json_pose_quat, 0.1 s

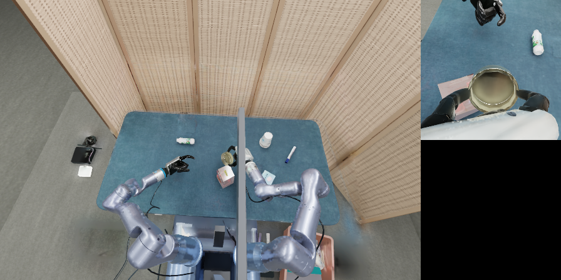R 458 -43 183, 0 68 -73, 99 10 10, 68, tips -1 88 128, -10 143 143, -21 78 98, -34 85 78, -49 82 68. L 413 169 163, -7 -95 30, 89 -19 -42, 89, tips -11 74 138, -1 151 141, 12 80 93, 28 85 80, 45 83 72. Camera -24 42 1208, 50 2 -87, 7 -100 2
{"right": {"position": [0.458, -0.043, 0.183], "rotation": [0.241, -0.609, -0.703, -0.278], "gripper": 0.068, "thumb": [-0.001, 0.088, 0.128], "index": [-0.010, 0.143, 0.143], "middle": [-0.021, 0.078, 0.098], "ring": [-0.034, 0.085, 0.078], "little": [-0.049, 0.082, 0.068]}, "left": {"position": [0.413, 0.169, 0.163], "rotation": [0.404, 0.332, 0.492, -0.696], "gripper": 0.089, "thumb": [-0.011, 0.074, 0.138], "index": [-0.001, 0.151, 0.141], "middle": [0.012, 0.080, 0.093], "ring": [0.028, 0.085, 0.080], "little": [0.045, 0.083, 0.072]}}

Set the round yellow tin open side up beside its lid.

{"right": {"position": [0.469, -0.070, 0.186], "rotation": [0.212, -0.624, -0.712, -0.242], "gripper": 0.051}, "left": {"position": [0.408, 0.203, 0.169], "rotation": [0.391, 0.366, 0.513, -0.671], "gripper": 0.096, "thumb": [-0.011, 0.075, 0.137]}}
